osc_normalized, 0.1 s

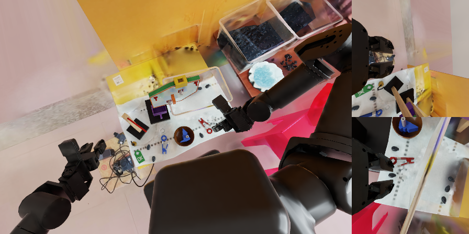R 233 -275 21, 17 3 -99, 18 -98 0, 30. L 398 308 131, 63 -13 -77, -21 -98 0, 27. Camera 158 26 900, 24 -13 -96, -45 -89 1

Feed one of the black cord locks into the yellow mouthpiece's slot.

[0.002, 0.001, -0.013, 0.000, 0.000, 0.000, 0.28, 0.000, 0.000, 0.000, 0.000, 0.000, 0.000, 0.31]
